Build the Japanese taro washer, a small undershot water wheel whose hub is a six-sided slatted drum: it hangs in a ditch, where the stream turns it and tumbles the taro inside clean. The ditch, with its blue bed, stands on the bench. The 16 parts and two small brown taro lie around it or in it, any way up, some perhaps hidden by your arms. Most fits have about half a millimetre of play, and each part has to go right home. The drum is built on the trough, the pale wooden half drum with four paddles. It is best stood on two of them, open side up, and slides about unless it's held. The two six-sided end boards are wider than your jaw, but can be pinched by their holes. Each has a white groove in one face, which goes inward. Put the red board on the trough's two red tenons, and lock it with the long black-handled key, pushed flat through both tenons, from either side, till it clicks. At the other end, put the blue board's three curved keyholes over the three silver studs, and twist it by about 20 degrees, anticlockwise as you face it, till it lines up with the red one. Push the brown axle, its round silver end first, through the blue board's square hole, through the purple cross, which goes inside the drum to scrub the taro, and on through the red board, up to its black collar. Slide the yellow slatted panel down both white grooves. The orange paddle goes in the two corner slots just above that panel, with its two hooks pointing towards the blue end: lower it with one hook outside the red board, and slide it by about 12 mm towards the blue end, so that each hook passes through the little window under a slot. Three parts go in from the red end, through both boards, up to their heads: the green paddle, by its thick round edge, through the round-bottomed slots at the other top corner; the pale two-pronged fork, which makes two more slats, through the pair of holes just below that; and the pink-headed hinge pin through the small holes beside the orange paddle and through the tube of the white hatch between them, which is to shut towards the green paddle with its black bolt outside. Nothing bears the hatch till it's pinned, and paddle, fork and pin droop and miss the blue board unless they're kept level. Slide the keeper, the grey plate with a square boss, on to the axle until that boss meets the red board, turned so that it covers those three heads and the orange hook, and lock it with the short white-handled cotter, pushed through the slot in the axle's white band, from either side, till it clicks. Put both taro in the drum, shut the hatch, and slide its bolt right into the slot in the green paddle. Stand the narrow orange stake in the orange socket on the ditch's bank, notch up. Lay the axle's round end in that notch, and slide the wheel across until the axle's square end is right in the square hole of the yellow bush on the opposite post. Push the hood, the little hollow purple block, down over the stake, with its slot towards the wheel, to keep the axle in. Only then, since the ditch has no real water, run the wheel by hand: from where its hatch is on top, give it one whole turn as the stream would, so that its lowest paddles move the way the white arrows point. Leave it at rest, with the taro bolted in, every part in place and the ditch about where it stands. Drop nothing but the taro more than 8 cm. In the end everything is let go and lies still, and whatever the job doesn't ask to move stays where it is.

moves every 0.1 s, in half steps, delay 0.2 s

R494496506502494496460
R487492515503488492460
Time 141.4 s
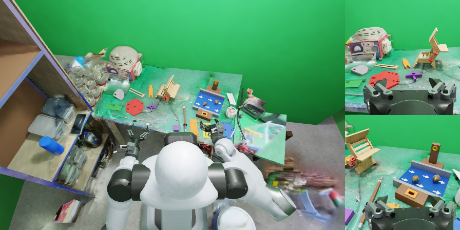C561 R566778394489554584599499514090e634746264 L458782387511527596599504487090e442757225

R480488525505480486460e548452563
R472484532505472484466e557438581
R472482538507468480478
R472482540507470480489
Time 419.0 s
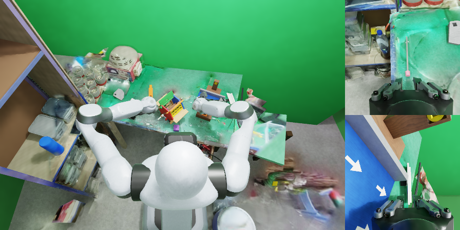C561 R614804445578547541548413508020e599709363 L430804411444581518530500595024e410699351

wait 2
R512506505 L490512505
R523512511 L482522507500502500500
R522512505 L484520505
R520514503e479482511 L488516503
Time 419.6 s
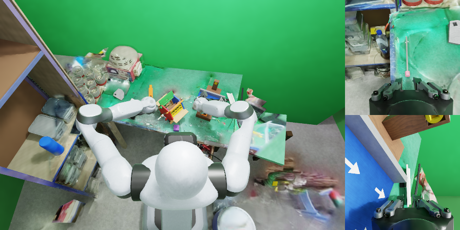C561 R616805447578547542548413507020e599708364 L429807411444581518531500595024e410700351

R518514505e473476516 L490516505
R519500511 L488514505e494522492
R518504507 L490512505e494522492
R514508505 L494514500
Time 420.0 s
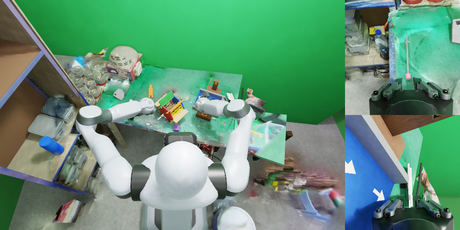C561 R619807448578547542548413507020e596707365 L426809412444581519531500595024e409703350

R512510503e481490509 L494512502
R510510501e477488509 L494512504
R508500505 L494508504
R508500501500500498481 L498504502502500500476
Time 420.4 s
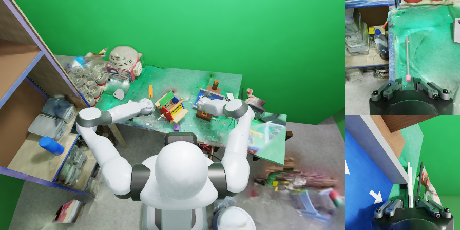C561 R621809449578547541549413508020e594706366 L425812412444581518531500595024e408705349

R502502500500500500481 L500500502502500500476
R500504498500500500490 L502500502500502500487
R500504498 L504500500500502500489
R500502498 L504500502500502500489
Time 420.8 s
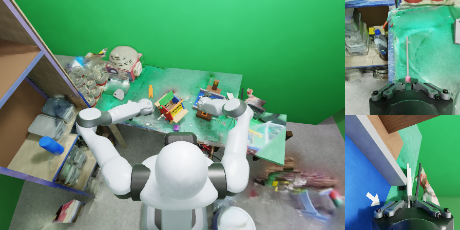C561 R622808450578546542548413507004e593706366 L424812412444581518531500595011e408706349

R500502498 L502500500500502500489
L502500500
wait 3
R500482500 L500482500
R500464500 L500464500
R502452502 L500454502
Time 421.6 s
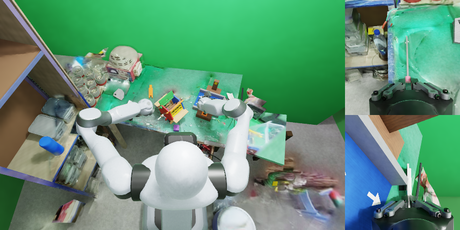C561 R622809449578546542548412507004e593705366 L424812412444581519532500595011e408705349

R500454502 L500456502
R498474500e494466504 L500474502
R498490500e490478505 L498490500
hold
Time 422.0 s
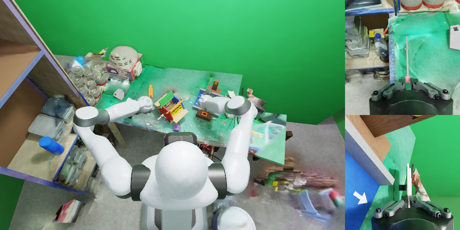C561 R623800449578546541548413507004e595699366 L425804413444581519532500595011e407701348

hold
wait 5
R494488498496494502497 L502498496502504496490
R486476497492486503497 L502494494503510492490
R476456496486478503497 L505488488505520484490
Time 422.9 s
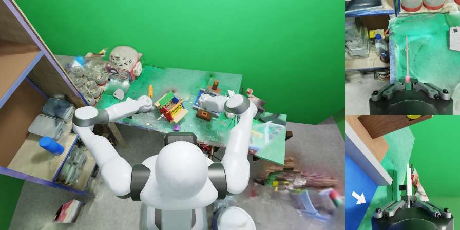C561 R622800449577547542548413509004e595694366 L424804412445581520532499595011e404700346

R465446490482472505497e511398487 L509486483505526480490
R461438490480468505497e503384482 L511484477505528478490
R461434490480466503497 L513484479507530478490
R477462489488480503497 L509490485505518486490e458508441
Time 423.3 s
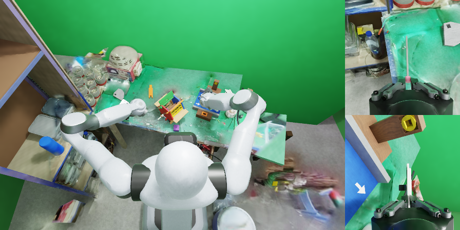C561 R616791449568554549548416525004e598682364 L425802410457586529545492589011e395699337

R475464488490482503497e487432483 L507490484503516486490e464510438
R459460485482474503497e477414477 L513488481505524480490
R470456496490480501497 L501492484503514486490
R471462492490482503497 L507492484503516486490
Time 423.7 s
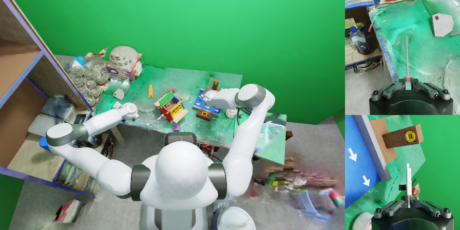C561 R607781446555563555544422546004e598664359 L426798407476589540560481578011e385698321

R455466483484474505497e474430474 L515488485505524482490
R465462492490482503497e457432479 L499492482503516486490
R463464492490482501497 L505490488503516486490e482502443
R451466485484476503497 L509486485505522482490e482502433
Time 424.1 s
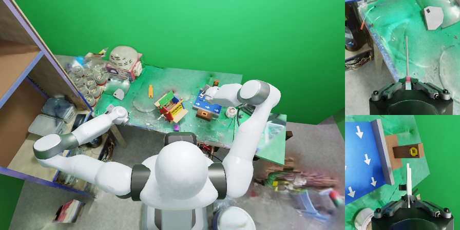C561 R600774445545569557539427557004e594651354 L427797404491590543567473570011e379697308

R457466491488480503497e462448474 L501490486505516486490
R457468489490480503497e452450477 L503490486503516486490
R449468483486476501497 L513488485505522484490
R453470487488480501497 L501490488505516486490
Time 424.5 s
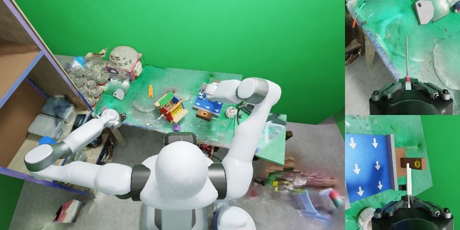C561 R590769442534576556531435570004e588641349 L429794401508588546573463558011e376696297

R447472489490480503497 L505492488503516486490
R439472486488478505497 L509492487503518486490
R439470490488478505497 L505492488503516486490
R439472490488478503497 L509492487503518486490
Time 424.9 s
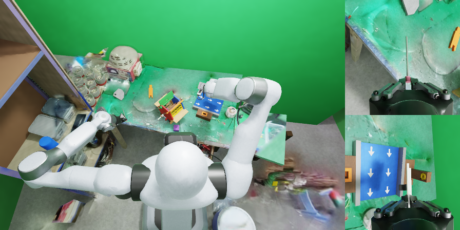C561 R581764439526581553522442578004e584634345 L432792399522585547575454547011e375695290

R435470488488476503497 L513492485505520486490
R439470490490478505497 L511492487503516486490
R441470492490480505497e513492487 L515494485501516486490
R437470488488478503497e517496491 L521492487505518484490
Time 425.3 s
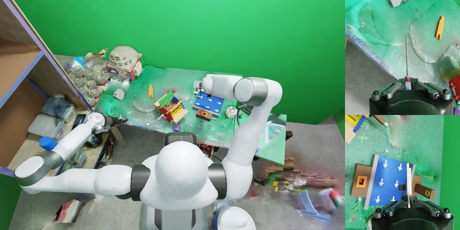C561 R567758435513587547508451587004e582629341 L436789395540580545576444533011e375694285

R437468492488480505497 L519494487503518486490
R437468492488478505497 L519496485501518486490
R435468492488476505497e514502499 L527490488505518484490
R439470492490480505497e524508502 L527494488503516486490
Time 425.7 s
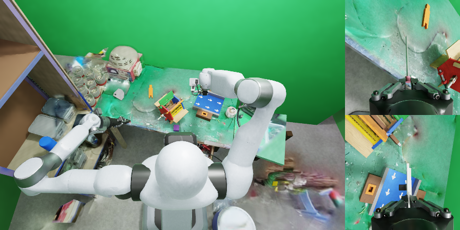C561 R555753431504592539495461592004e583628339 L441786393555574540573435521011e375694284

R437474490488478507497 L533494486503520486490
R431478486484474507497 L541490485505524482490
R447480493490480505497e511516515 L529494488501516486490
R447486493488478505497e517526523 L531492486501520486490
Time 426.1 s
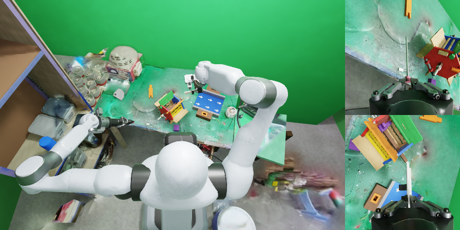C561 R544749428496595531482469593004e584629339 L448784390567566535568427509011e375694286

R435490486482472507497 L547484483505528480490
R431494490482468507497 L549486479505532478490
R437500492482468505497e497544542 L545490481505528480490
R447514493482468505497e503556550 L547488483505528480490
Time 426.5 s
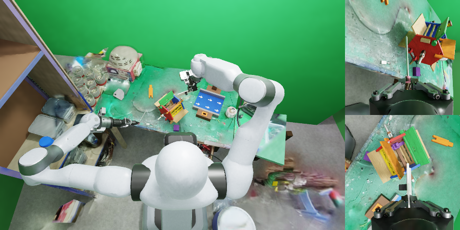C561 R530746424486598516463480590004e585634345 L458780385582553521555417493011e376691296

R447520493481470509497 L549490481505528480490e521490577
R456526495480470507497 L547490483505528480490e525490583
R458528497482468507497 L545492479505528480490
R464528496484472507497e483566545 L535494488503522484490
